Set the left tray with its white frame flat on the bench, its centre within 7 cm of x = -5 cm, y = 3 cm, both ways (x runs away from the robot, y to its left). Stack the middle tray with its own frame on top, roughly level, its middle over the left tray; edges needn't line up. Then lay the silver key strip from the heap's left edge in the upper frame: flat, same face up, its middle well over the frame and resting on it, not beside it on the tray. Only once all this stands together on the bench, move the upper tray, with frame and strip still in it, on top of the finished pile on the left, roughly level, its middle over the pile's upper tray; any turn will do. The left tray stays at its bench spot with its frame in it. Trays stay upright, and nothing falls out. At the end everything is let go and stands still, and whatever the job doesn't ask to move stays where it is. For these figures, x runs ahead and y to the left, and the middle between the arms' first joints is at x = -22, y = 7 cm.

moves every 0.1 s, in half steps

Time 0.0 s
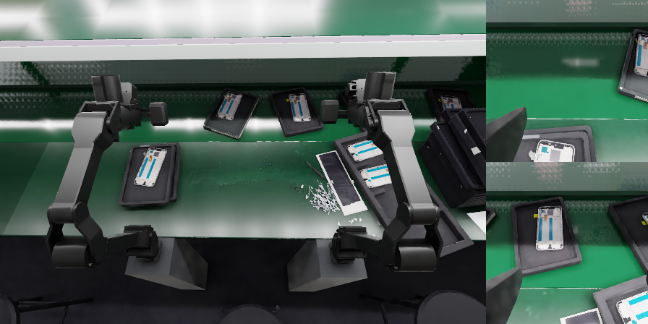C560 R576644378501563577600498500086 L425645379503566575600496499087

L502504507
L508516525500504500500
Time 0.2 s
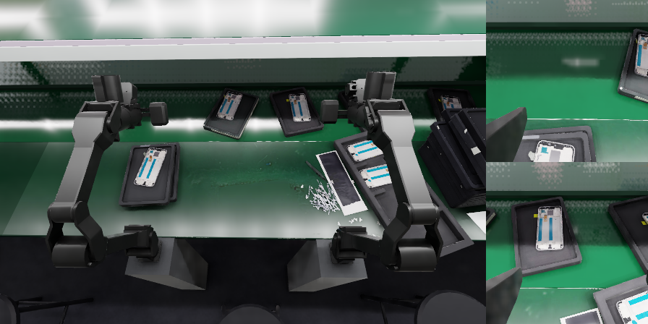C560 R576644378501563577600498500086 L425646380504566575600496498087

L517534547500508502500
L526554570501512504500
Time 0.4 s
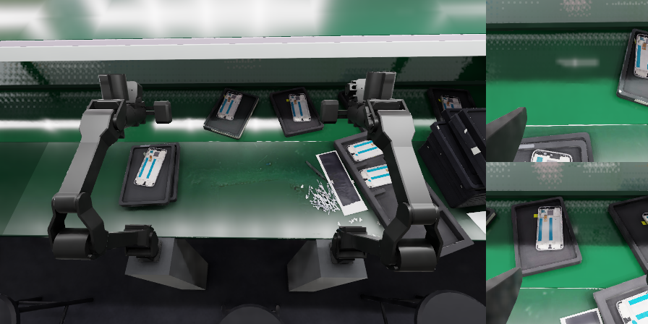C560 R576644378501563577600498500086 L427650386506566575600497495087

L537570583501516504500
L544586589501518504500
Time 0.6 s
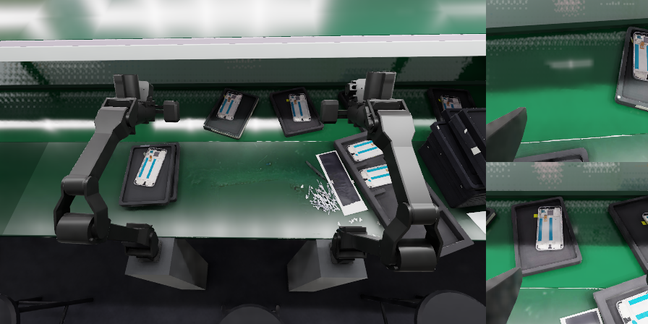C560 R576644378501563577600498500086 L431658394509566575599498490087

L553600585501518504500
L559610578501520504500
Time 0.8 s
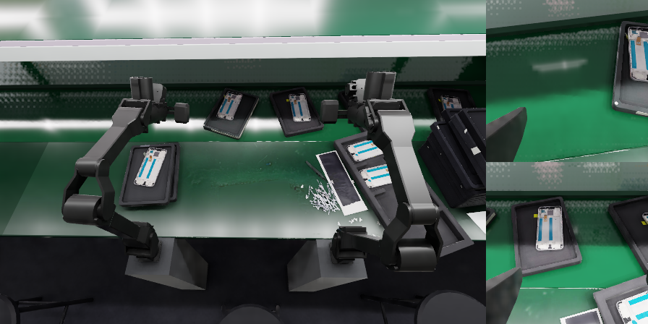C560 R576644378501563577600498500086 L437669402513566574599499483087

L561618569501520504500
L559618555501520504500
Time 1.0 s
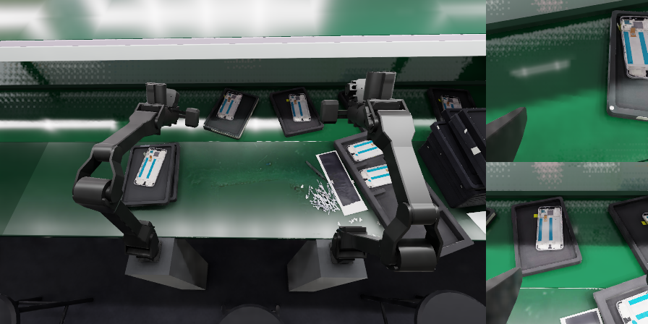C560 R576644378501563577600498500086 L443681409518566573597501476087

L554614540503518503500
L549602526503516503500
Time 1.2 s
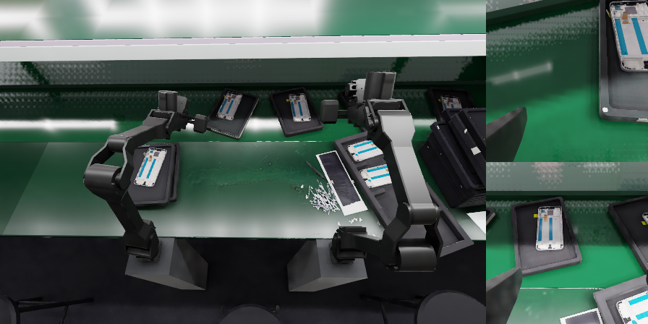C560 R576644378501563577600498500086 L448692412522565573595502470087

L541588516501514502500
L531564510501510502500
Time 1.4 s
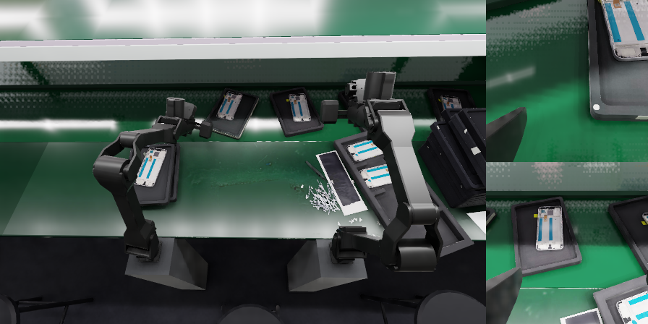C560 R576644378501563577600498500086 L452700413524565572594503466087

L519538505500506502500
L508514500
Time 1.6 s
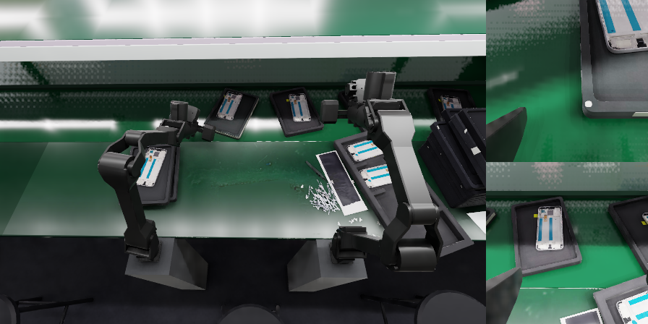C560 R576644378501563577600498500086 L454704413526565571593503464087

hold
hold
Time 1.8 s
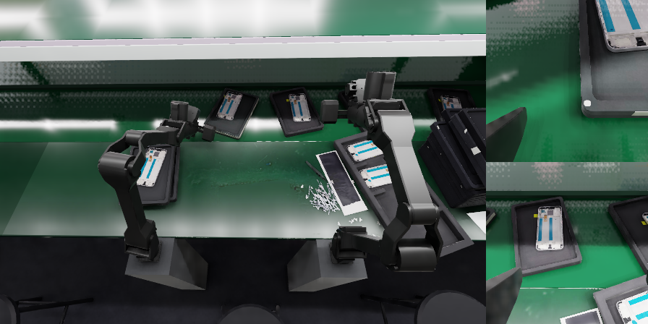C560 R576644378501563577600498500086 L454704413526566571593503464087

hold
hold
L503502513491500502460
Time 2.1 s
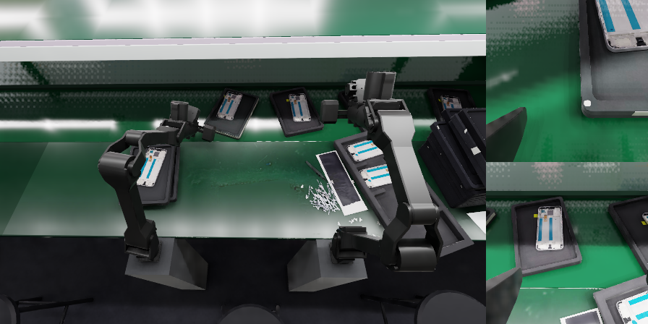C560 R576644378501563577600498500086 L454704414525566570593503464079

L507506522481500503460
L510506527476500506460
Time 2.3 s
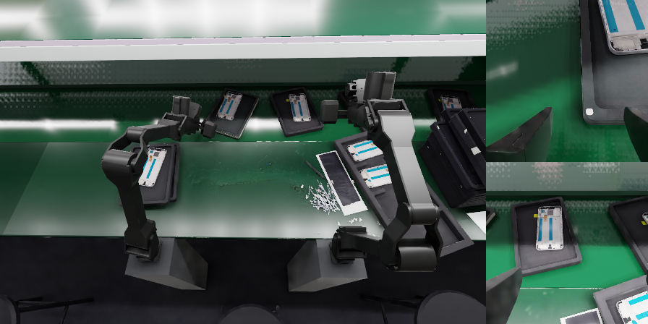C560 R576644378501563577600498500086 L455704416524572565593502463039

L507506514485500504476
L507506514485500504500
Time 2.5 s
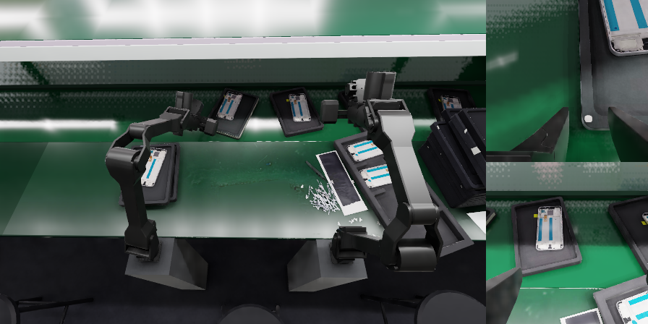C560 R576644378501563577600498500086 L456705418523575561593501463027

L507508520478500505500
L510504527476500504500
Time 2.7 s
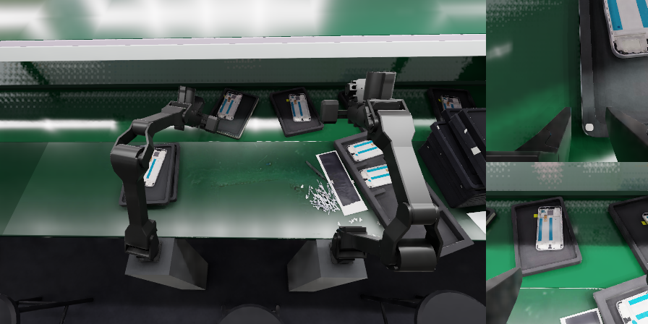C560 R576644378501563577600498500086 L456706420522581555593500463024

L506504516485500503500
L506506516485500504500
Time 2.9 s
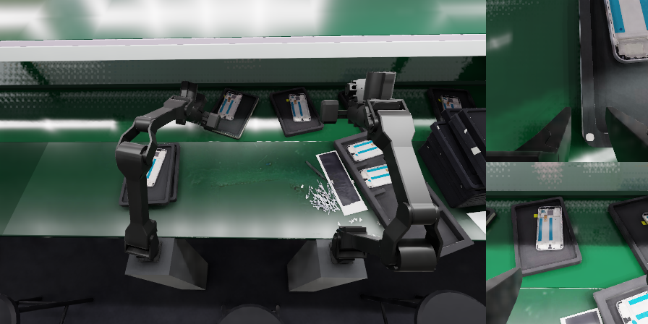C560 R576644378501563577600498500086 L457706422521584551593499463024

L509508521478500505500
L510504525476502506500
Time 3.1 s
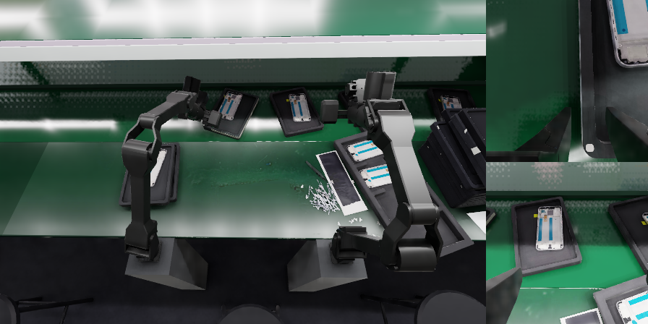C560 R576644378501563577600498500086 L458707423519588543593498463024

L506504516485502503500
L502514507
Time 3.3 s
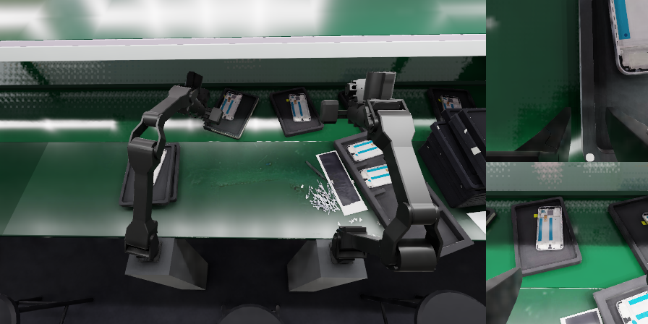C560 R576644378501563577600498500086 L458707425519590539593497463024

L501526504
L502532507
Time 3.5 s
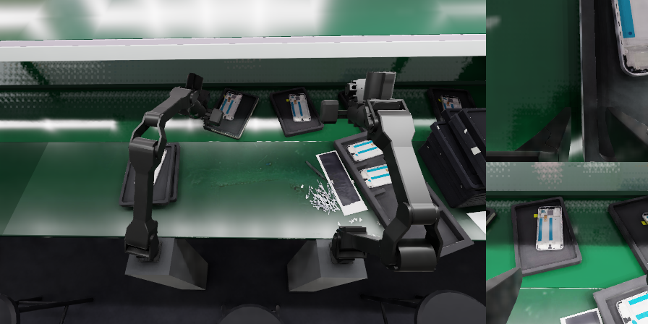C560 R576644378501563577600498500086 L459710425519590539593497463024

L503524505
L501512502500498500476
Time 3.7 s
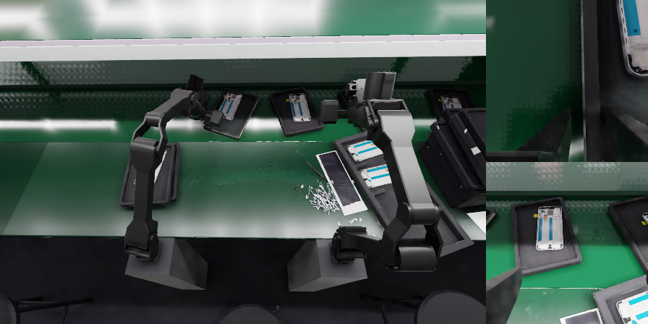C560 R576644378501563577600498500086 L459711426519590539593497463018

L500506502500500500476
L499506498500500502489
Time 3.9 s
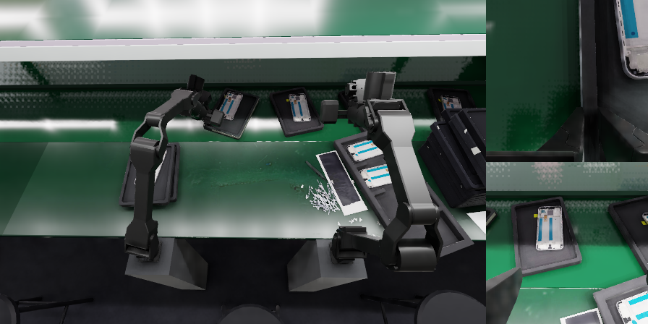C560 R576644378501563577600498500086 L459711426519590540593497462008

L499506498500500502493
L499508498498500500493
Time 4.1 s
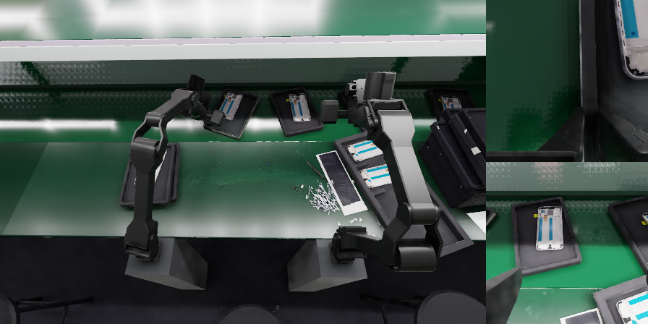C560 R576644378501563577600498500086 L459711426519590540593497463008

L499506498498500500493
L499478498
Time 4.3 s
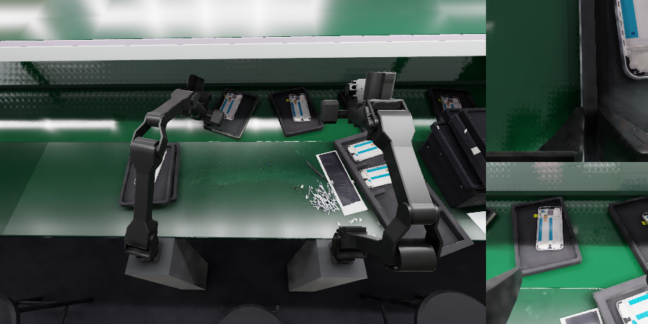C560 R576644378501563577600498500086 L459711426519590540593497463008

L499452498
L505424472
